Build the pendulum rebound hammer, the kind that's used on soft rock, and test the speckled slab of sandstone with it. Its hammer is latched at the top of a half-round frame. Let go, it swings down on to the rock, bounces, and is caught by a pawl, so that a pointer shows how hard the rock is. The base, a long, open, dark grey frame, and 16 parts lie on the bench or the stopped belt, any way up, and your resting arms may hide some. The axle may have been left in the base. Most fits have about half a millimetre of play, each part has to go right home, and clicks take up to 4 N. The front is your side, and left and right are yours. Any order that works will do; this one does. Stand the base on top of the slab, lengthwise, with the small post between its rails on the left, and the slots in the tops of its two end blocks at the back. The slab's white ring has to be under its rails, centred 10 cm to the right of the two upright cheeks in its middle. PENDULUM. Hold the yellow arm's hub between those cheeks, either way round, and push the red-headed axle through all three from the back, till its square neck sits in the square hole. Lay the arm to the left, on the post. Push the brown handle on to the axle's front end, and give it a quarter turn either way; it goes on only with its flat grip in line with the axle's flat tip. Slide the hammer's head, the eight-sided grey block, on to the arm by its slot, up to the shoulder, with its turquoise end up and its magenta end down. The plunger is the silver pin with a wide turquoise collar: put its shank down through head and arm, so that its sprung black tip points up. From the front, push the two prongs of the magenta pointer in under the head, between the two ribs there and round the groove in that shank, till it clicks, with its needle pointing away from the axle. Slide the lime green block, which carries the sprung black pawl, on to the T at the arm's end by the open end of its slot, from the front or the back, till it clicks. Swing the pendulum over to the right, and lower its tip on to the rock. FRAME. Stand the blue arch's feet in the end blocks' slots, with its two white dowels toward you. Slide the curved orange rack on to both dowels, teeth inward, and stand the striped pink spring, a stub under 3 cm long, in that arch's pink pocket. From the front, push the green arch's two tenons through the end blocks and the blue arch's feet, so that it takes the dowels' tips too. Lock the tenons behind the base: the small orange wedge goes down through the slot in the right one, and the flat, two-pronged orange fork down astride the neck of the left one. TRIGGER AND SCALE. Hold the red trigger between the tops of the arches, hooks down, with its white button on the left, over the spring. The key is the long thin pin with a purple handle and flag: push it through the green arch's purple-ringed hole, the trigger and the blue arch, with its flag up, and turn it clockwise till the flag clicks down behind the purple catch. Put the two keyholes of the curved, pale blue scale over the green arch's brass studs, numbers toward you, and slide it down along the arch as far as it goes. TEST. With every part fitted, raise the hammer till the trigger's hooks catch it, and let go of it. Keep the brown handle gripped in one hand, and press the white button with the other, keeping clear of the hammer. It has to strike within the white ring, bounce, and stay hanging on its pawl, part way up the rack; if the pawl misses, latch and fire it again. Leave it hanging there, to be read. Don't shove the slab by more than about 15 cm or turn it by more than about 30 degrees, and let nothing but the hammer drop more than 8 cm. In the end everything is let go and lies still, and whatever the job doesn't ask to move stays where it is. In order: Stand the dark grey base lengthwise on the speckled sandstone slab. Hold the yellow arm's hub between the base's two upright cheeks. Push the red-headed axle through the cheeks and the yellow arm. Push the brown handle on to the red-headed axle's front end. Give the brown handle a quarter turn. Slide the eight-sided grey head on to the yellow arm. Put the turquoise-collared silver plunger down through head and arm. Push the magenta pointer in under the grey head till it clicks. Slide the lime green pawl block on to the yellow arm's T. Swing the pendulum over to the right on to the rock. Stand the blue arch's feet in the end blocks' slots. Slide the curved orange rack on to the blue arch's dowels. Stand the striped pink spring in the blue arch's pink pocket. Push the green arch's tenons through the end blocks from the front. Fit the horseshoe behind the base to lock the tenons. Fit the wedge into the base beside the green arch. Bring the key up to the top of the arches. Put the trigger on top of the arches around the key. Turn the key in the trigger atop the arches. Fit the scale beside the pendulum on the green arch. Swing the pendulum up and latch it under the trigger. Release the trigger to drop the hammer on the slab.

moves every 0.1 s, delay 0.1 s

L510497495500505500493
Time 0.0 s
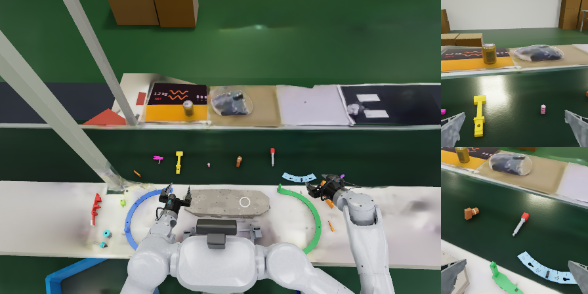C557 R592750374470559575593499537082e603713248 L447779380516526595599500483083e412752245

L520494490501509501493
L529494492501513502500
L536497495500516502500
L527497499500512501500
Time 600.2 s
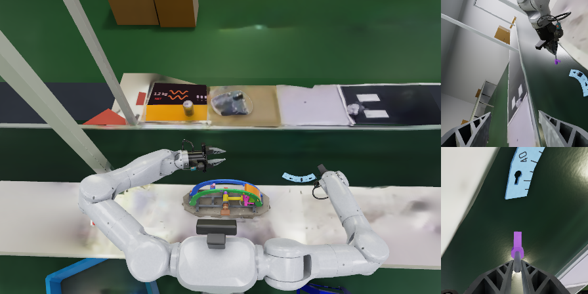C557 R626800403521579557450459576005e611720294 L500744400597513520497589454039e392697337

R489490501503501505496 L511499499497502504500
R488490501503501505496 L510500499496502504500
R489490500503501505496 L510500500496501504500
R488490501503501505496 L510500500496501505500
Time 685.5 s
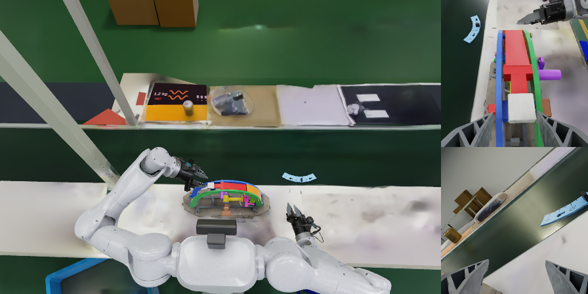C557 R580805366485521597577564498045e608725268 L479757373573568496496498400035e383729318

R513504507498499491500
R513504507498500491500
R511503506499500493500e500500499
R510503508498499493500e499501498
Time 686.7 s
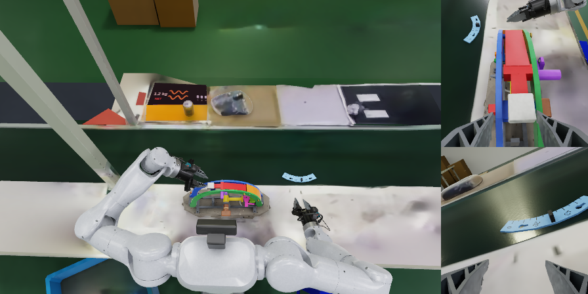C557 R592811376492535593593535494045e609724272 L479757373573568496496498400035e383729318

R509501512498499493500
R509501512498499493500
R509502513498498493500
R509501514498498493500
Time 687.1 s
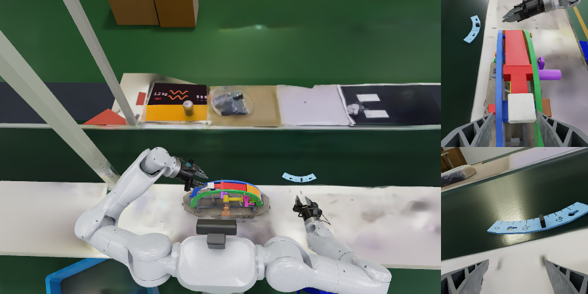C557 R596812380494539592597526496045e609725274 L479757373573568496496498400035e383729318

R509501513498499493500
R508501512498499493500
R507502511498499494500
R506502511498499494500
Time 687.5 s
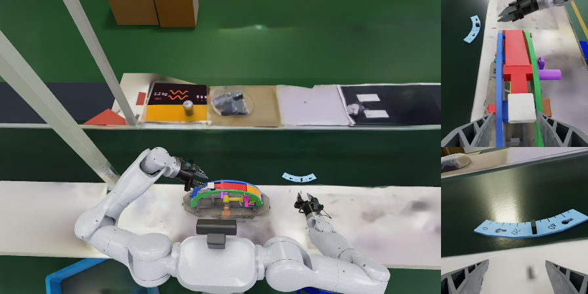C557 R599813384496543590599516497045e609727276 L479757373573568496496498400035e383729318

R505502510498499495500
R504501509498499496500
R504501509499499496500
R504501508499499496500e497508500
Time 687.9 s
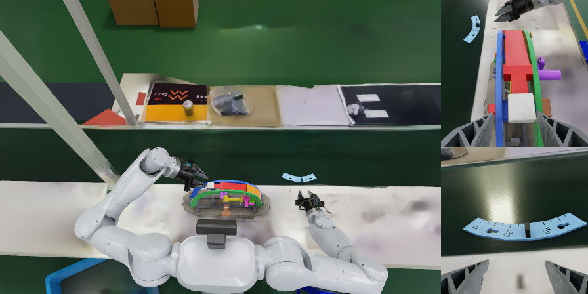C557 R601814388498546589600509498045e609729277 L479757373573568496496498400035e383729318

R504502507499500496500
R504500506499500497500
R501500504
R501500504
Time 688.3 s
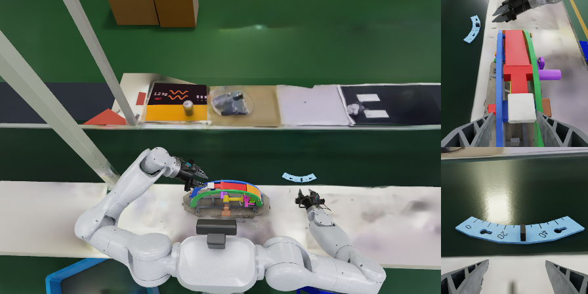C557 R602815390499548588600505498045e608731277 L479757373573568496496498400035e383729318

R501502504500500499500
R501502505
R501502505500500498500
R502501505
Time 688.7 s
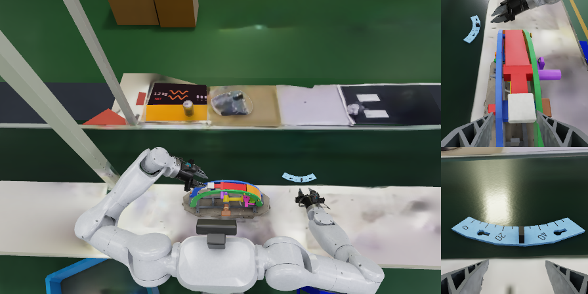C557 R602816392500548588600503499045e607732278 L479757373573568496496498400035e383729318

R502501504499499499500
R501501504
R501501505500500498500
R501502505
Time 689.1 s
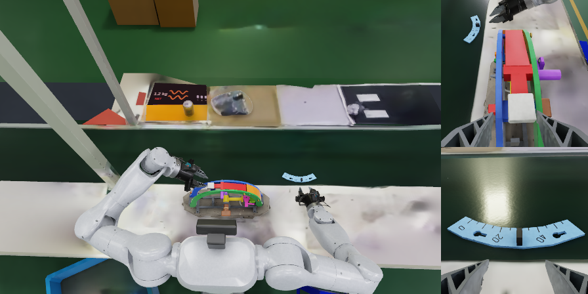C557 R603816393500549587600501499045e607733278 L479757373573568496496498400035e383729318

R501502505499500499500
R501501504
R500499503
hold
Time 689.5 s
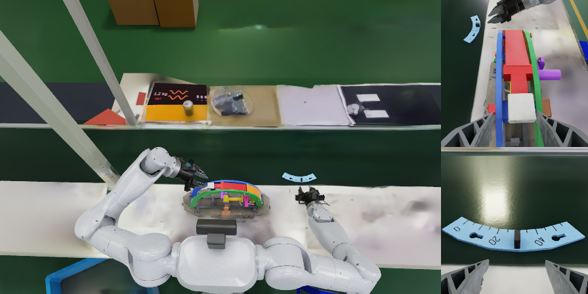C557 R603817395501549587600500499045e606735279 L479757373573568496496498400035e383729318

hold
hold
R500503505500499499478
R500505509500499499478
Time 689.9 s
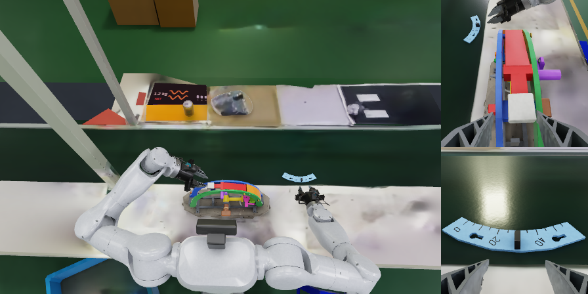C557 R603818395500550587600499500037e606736279 L479757373573568496496498400035e383729318

R500504510501501500486
R500503510
R500504509
R500504510
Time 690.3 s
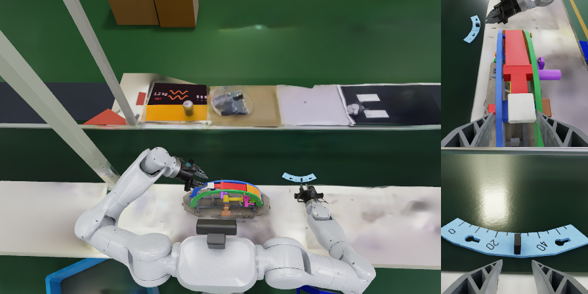C557 R603819399501549587600499500023e604740281 L479757373573568496496498400035e383729318

R500504509
R500503508
R500502507
R500502506
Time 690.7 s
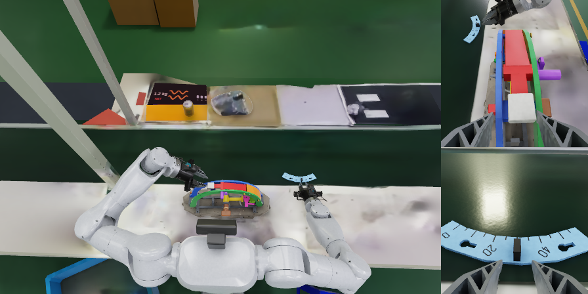C557 R603821402501549587600499499023e603743283 L479757373573568496496498400035e383729318

R500502505
R500502505
R500502505
R500502505
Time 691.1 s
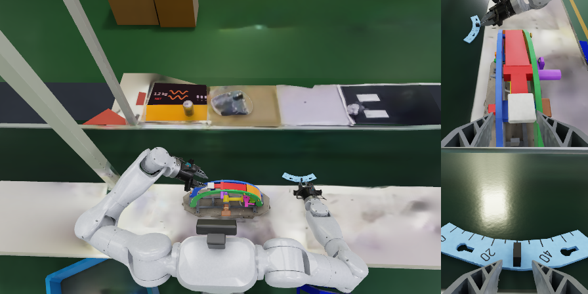C557 R603822403501549587600499499023e602744284 L479757373573568496496498400035e383729318

R500502505
R500502505
R500502504
R500502504
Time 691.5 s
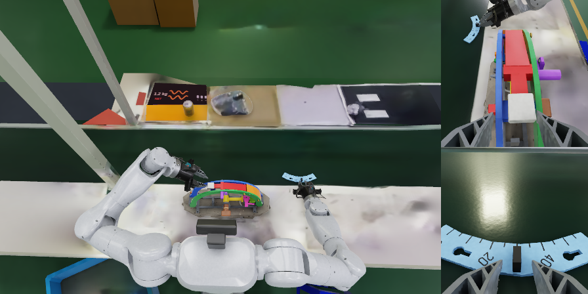C557 R603823405501549587600499499023e601746286 L479757373573568496496498400035e383729318

R500502504
R500502505
R500502505
R500501503
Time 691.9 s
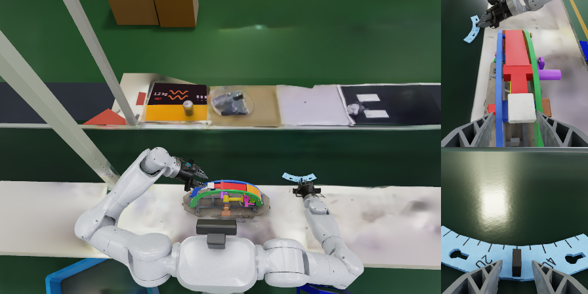C557 R603824407501549587600499499023e600747287 L479757373573568496496498400035e383729318

R500500501500500500477
R500500500500500500477
R500500500500500500489
R500500500500500500494
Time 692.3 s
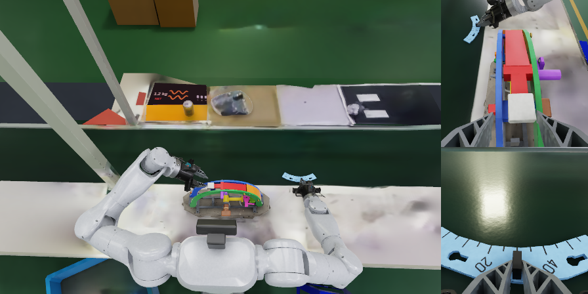C557 R603824407501549587600499499006e600747287 L479757373573568496496498400035e383729318

R500500500500500500494
R500500500500500500494
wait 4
R500496500
R500492500
R499488498500498498494
R499486495499496496494
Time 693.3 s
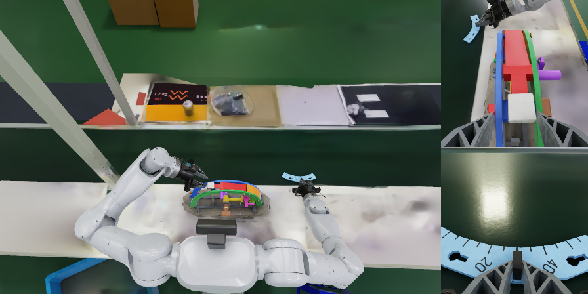C557 R602822407500549587600499500006e601745286 L479757373573568496496498400035e383729318

R499485494499496496494
R499486492499494494494
R498488491499493493494
R497488490499492492494
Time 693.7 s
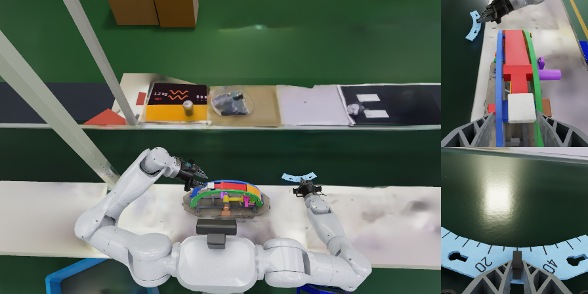C557 R601817404497551586599491508006e604739284 L479757373573568496496498400035e383729318

R497490491500494493494
R497492490500494494494
R495493488499493494494
R496492488499492493494
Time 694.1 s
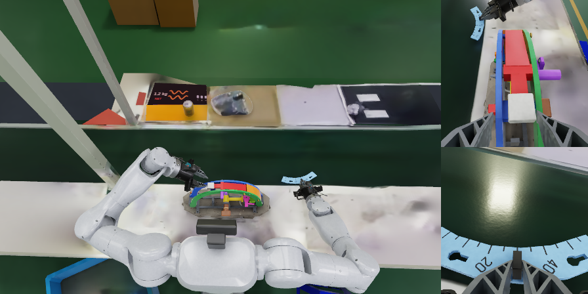C557 R599813400494551586597483518007e607733283 L479757373573568496496498400035e383729318

R496492488499493493494
R496493487499493493494
R494493487500492493494
R495494487500493493494
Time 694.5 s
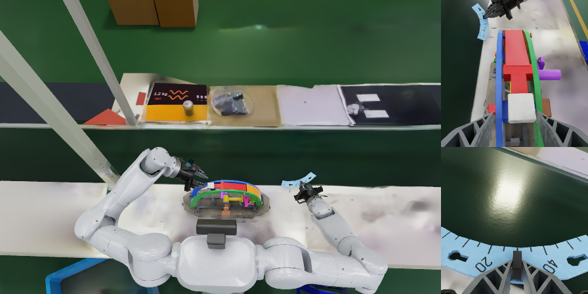C557 R597810396490552585592473527007e610725283 L479757373573568496496498400035e383729318

R495494487499493493494
R496496491499495496494
R497495492500495496494
R495494489500494494494
